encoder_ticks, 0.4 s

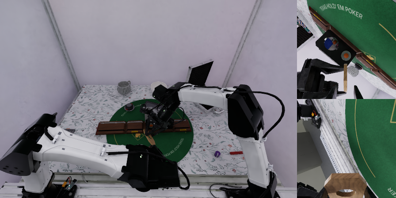R joints 46 123 102 -63 -50 5, 212 3 128, -49 58 -65, 46 -45 -76, 48. L joints -92 113 85 -50 -53 58, 127 -9 135, 81 -15 -57, -30 74 -61, 23. Camera -167 -1 655, 76 2 -65, 2 -100 0
2570,3448,3213,1336,1481,2106,48,1007,3330,3020,1482,1440,2710,23

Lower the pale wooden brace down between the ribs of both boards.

2569,3444,3213,1338,1482,2105,37,1032,3341,2997,1545,1416,2755,22
